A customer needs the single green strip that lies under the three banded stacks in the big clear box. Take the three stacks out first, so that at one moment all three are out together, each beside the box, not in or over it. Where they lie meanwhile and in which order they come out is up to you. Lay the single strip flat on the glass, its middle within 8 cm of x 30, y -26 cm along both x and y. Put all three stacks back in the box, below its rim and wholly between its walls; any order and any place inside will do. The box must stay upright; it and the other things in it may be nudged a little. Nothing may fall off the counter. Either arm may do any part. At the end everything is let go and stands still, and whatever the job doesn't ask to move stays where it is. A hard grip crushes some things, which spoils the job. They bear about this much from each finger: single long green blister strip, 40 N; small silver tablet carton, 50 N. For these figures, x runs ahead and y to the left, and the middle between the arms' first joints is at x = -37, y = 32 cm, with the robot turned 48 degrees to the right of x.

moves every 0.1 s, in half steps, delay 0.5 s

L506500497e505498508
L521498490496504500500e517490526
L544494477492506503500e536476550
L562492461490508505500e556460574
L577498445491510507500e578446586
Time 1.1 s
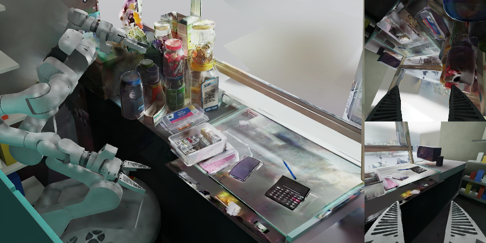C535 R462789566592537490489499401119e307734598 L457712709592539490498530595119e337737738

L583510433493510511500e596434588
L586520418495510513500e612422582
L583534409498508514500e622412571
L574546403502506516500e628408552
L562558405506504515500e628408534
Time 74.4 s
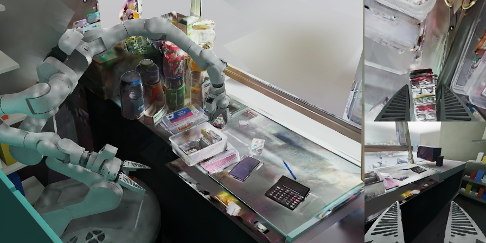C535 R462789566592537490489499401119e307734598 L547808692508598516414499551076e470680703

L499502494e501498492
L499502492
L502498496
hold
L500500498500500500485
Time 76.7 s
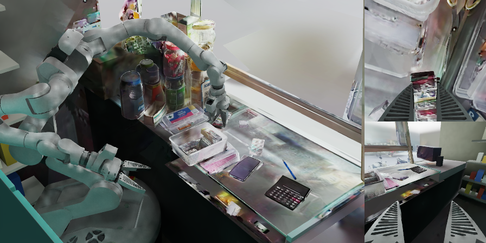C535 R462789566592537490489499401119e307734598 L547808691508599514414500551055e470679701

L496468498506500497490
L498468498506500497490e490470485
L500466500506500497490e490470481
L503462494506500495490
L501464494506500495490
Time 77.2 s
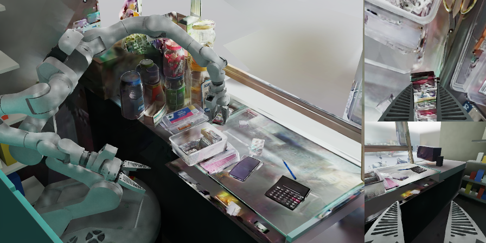C535 R462789566592537490489499401119e307734598 L547802691509598516414500551055e468675701

L500468496506500497490
L498468498506500497490
L496468500
L496468500506500497490
L498468500506500495490e488472479
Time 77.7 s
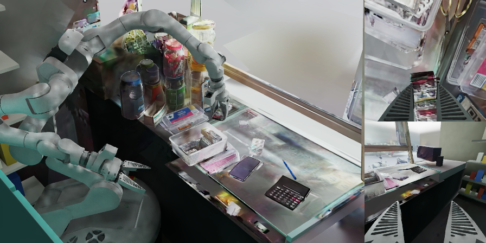C535 R462789566592537490489499401119e307734598 L547794690512597521414500551055e466668699

L498468498506500497490e485472475
L503462494506500495490
L500466496506500495490
L496480500
L498490500
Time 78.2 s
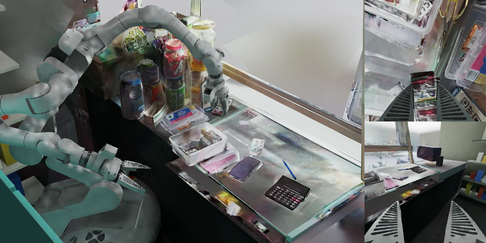C535 R462789566592537490489499401119e307734598 L546787690514596525414500551055e463663697

L498498502
hold
hold
hold
hold
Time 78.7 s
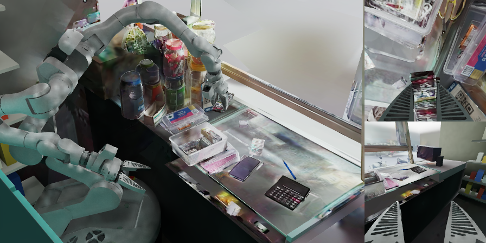C535 R462789566592537490489499401119e307734598 L546782689517595527414501552055e461659694

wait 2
L491496477498502502490e497494492
L471490415492512503490e487478473
L440482340485524506490e470456449
L403476293481532508490e454442429
L369478291483534512490e441438418
L347486317487532513490e433442417
L350496361493526511490e431452423
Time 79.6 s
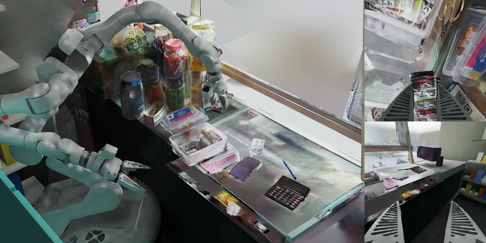C535 R462789566592537490489499401119e307734598 L543781683516596525415500553055e459656691

L373504409497518508490e439464436
L418506453501512506490e459480458
L466502482500506502490e482492482
L491500493
L498500496
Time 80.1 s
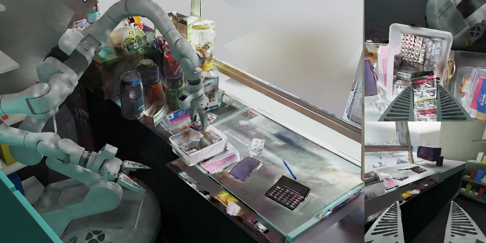C535 R462789566592537490489499401119e307734598 L508779635508599508430500572055e448645675

L498500496
L498500496
L498500496
hold
hold
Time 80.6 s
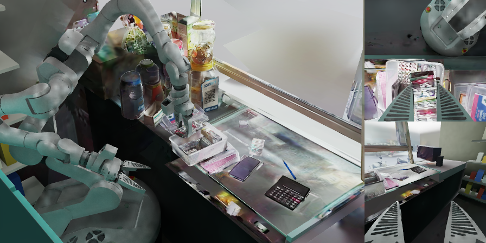C535 R462789566592537490489499401119e307734598 L501779632507599508433499574055e442642669

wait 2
L502512500504498496490
L502524498509498491490
L500524500509498491490
L498528502506498495490
L500530504
L498534502
L498534504
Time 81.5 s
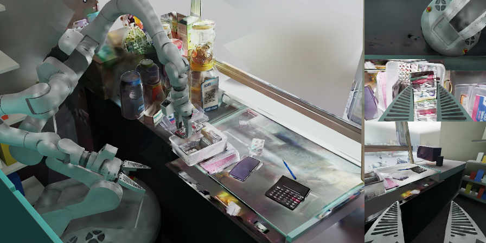C535 R462789566592537490489499401119e307734598 L501781631510599510432500574055e442642667

L498534504e521518504
L500530504e523516508
L502530504504500502490
L502532504506500503490
L502532504509498505490
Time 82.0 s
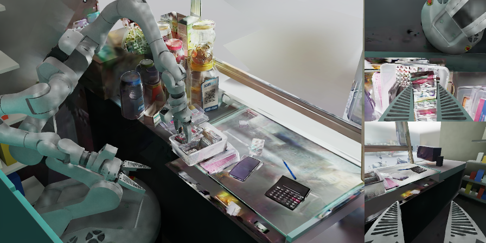C535 R462789566592537490489499401119e307734598 L501787631512599511432500573055e443645663

L503532506509498507490
L502528504509500505490
L500526502
L500526502e523520510
L502516504e520512516
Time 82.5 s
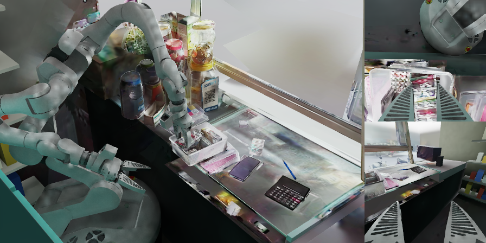C535 R462789566592537490489499401119e307734598 L501795631508599515431495572055e447651662

L501508506
L500502504502498500514
L504500502502500500505
L504500500500500500507
hold
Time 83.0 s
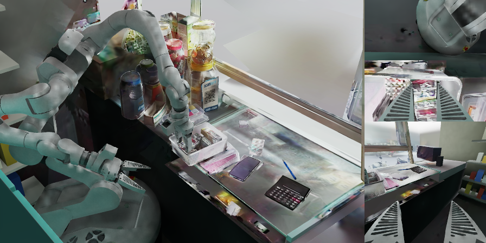C535 R462789566592537490489499401119e307734598 L501801631506598517431492572055e450656660

L502488500
L502478500
L502470500e500486518
L502468500e500486520
L507468505
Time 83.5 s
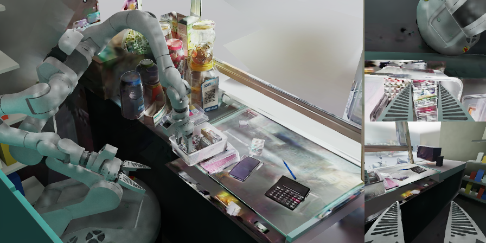C535 R462789566592537490489499401119e307734598 L501800631506598517431492572061e451656661

L507468505
L504466504
L502472502
L502474500
L500472500
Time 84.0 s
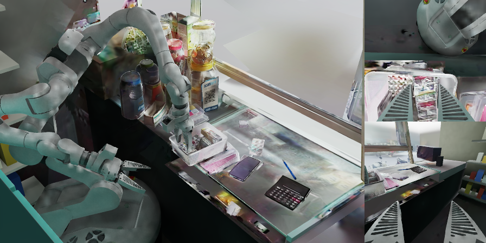C535 R462789566592537490489499401119e307734598 L501794630506598517431492572061e451653664

L502468500
L502466502
L500470502
L500470500
L498470500
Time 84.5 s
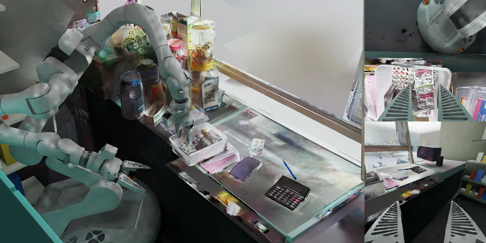C535 R462789566592537490489499401119e307734598 L501787630506598517431492572061e449650665

L500468500
L500468500
L500470498
L500480498
L502492500
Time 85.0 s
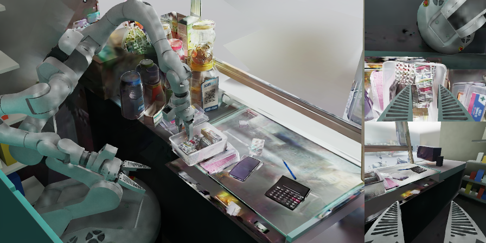C535 R462789566592537490489499401119e307734598 L501780631506598517431492572061e447647667

hold
hold
hold
hold
hold
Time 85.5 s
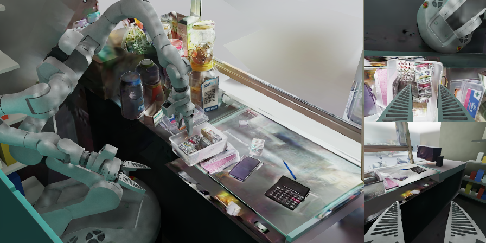C535 R462789566592537490489499401119e307734598 L501775630506598517431492572061e445645668

hold
hold
hold
hold
hold
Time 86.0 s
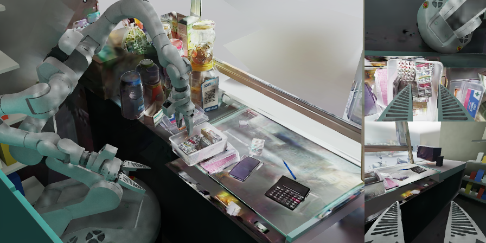C535 R462789566592537490489499401119e307734598 L502775631506598517431492572061e445645668

hold
hold
hold
hold
hold
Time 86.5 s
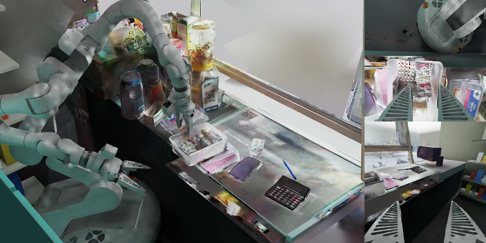C535 R462789566592537490489499401119e307734598 L501775631506598517431492572061e445645668

done
